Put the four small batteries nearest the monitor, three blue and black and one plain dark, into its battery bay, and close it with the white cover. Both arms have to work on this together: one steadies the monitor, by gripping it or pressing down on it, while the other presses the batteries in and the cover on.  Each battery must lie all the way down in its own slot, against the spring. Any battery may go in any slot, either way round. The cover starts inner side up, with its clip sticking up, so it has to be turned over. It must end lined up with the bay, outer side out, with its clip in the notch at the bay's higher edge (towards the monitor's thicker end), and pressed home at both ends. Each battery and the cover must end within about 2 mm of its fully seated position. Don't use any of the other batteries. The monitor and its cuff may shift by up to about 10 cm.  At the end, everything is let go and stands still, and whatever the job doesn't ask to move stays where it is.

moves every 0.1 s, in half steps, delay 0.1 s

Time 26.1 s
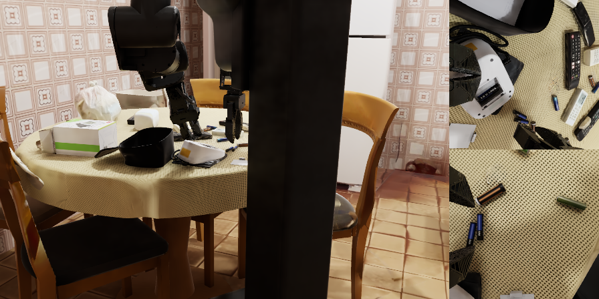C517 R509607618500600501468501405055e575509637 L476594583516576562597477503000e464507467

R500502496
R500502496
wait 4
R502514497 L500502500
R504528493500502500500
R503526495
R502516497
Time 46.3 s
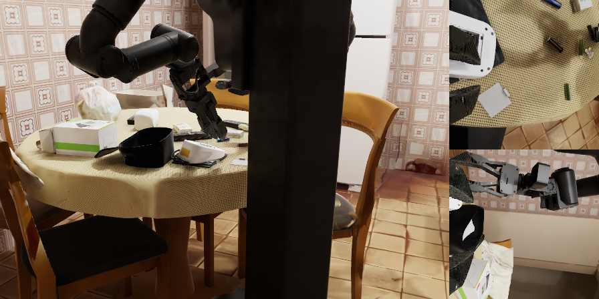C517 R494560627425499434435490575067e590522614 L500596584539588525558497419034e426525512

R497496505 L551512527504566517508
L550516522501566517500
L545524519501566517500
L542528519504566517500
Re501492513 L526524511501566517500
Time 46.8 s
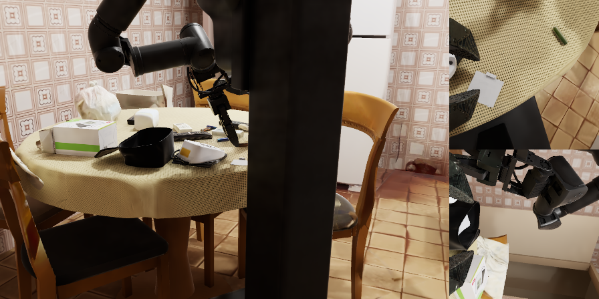C517 R493559628424499435436489576067e588523614 L512603587532595500499500400042e424522550

Re503490514 L515518507500566519500
L504508509503540511500
L501500506502514504500
L502498497
L507498497
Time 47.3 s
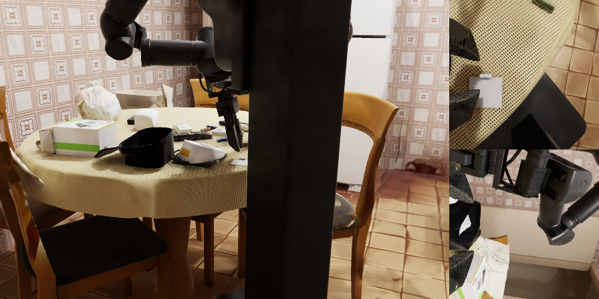C517 R493560628424499435435489575067e588522615 L512605589525597494478500402042e427517566

L507498497
L508496495
L505496496
L504498498
hold
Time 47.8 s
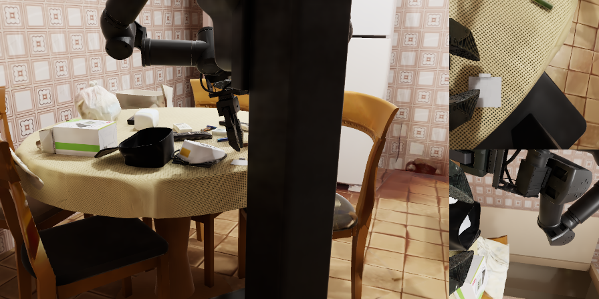C517 R493560628424499435435489576067e588522615 L513605588525597494477500403042e427517566

hold
hold
hold
L503510499500502500481
L506522499500502500481
L504528498500500500483
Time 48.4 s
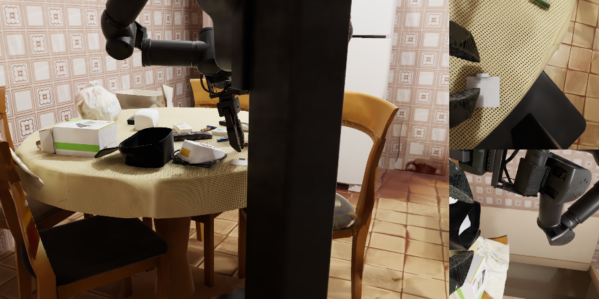C517 R493560628424499435435489576067e588522615 L513607589525597494476500403028e427517566

L506526494500500500492
L505518496
L504512498
L501506498
L501504498
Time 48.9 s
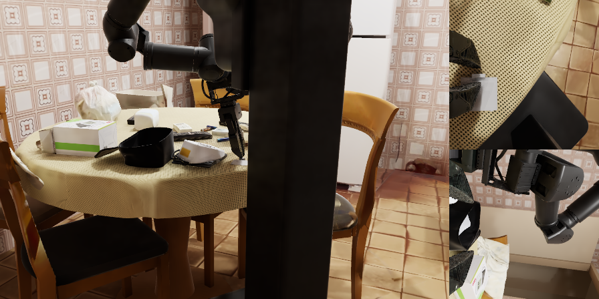C517 R493560628424499435435489576067e588522615 L514611588525597494475500403021e429519565

L501504498
L501502498
L501502498498498499479
L501502498498498499479e502508489
L500502500500500500487
hold
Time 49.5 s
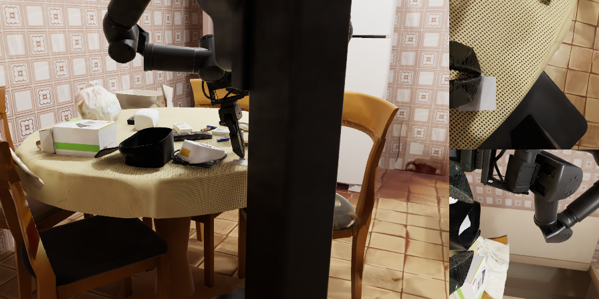C517 R493560628424499435435489576067e588522615 L515611588525597493476500403003e429519565

hold
hold
L497480501
L494460501
L485434517522506488498
L474418526543514477498
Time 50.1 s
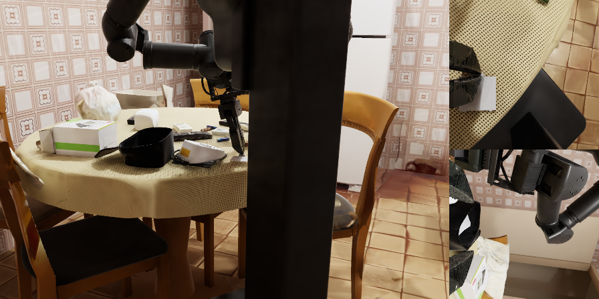C517 R493560628424499435435489576067e588522615 L514603590529596500474507404003e423515562

L461418521548518473498
L459422524549520471498
L448428531549518474498
L444430533551516475498
L442434537551516475498
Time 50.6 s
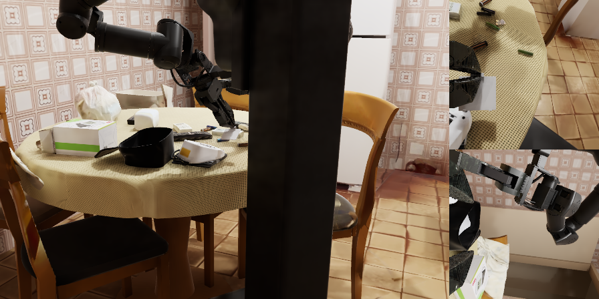C517 R493560628424499435435489576067e588522615 L505582598556576534468558425003e400500544

L439440537549518474498
L435444544551516475498
L433448547552516478498e487470461
L440450547550516477498
L443448554550516477498
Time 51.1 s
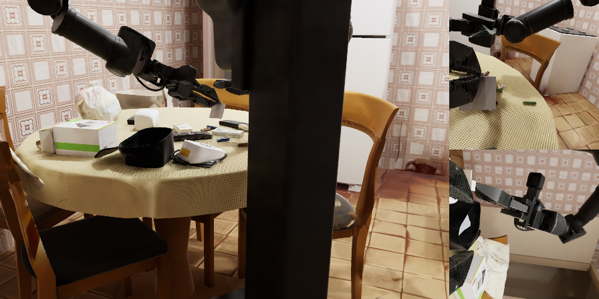C517 R493560628424499435435489576067e588522615 L491563609580531551482594471003e392489534

L456450560550518477498
L465450568553518476498
L489468555553518476498
L509486539550518477498
L514504516526510488498
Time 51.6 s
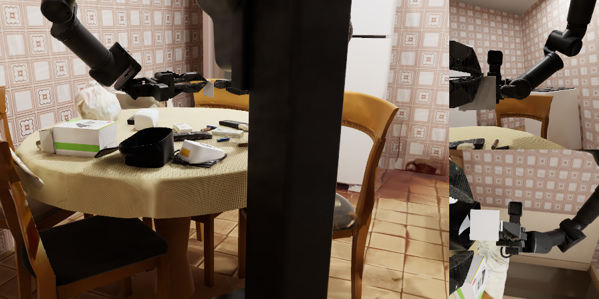C517 R493560628424499435435489576067e588522615 L486552621590489542505599516003e395493543

L506512506
L502506501
hold
hold
hold
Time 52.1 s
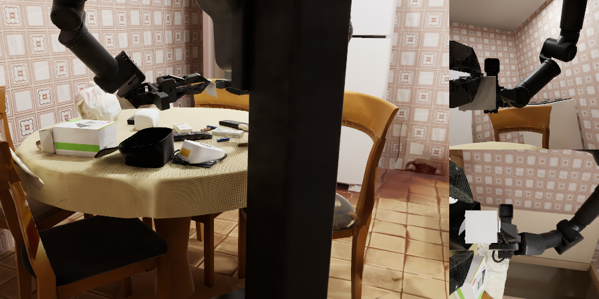C517 R493560628424499435435489576067e588522615 L487553622590488541505598518003e398497547

R488498490
R475496480499498502500
R473498471
R474498474
R483498482
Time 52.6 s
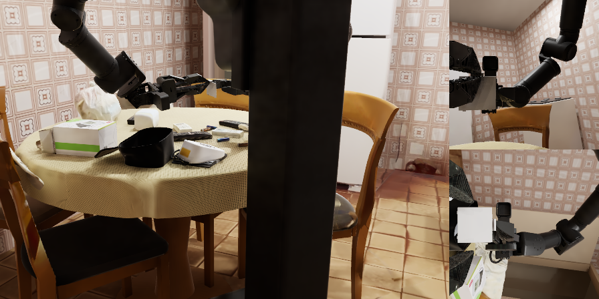C517 R489559625424498435435488575067e587523615 L487553622590488541505598518003e398497547

R490500486
R495502490
R496502491
R497500493498500499475
R498500496498500499475
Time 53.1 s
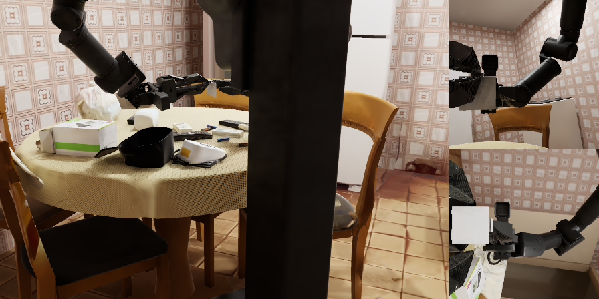C517 R487559623424498435436489576062e587523614 L487553622590488541505598518003e398497547

R500502496500498500480
R499500497500500500489
R499500497500500500489
R499500497500500500489
hold
